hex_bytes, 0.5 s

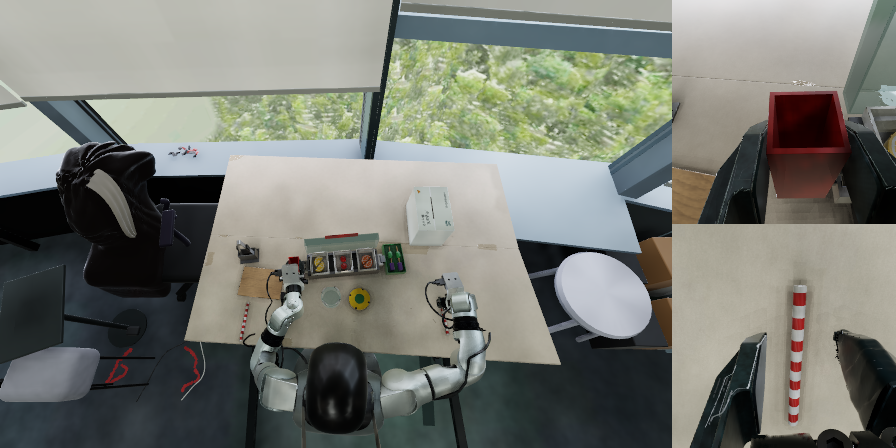R 351 1003 184, -3 98 19, 99 1 10, 39. L -151 962 310, -9 36 93, 100 1 10, 34. Camera 1050, -1 90 43, 100 1 0

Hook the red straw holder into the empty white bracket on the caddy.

8008008008008008008167B47F381A800800800B97
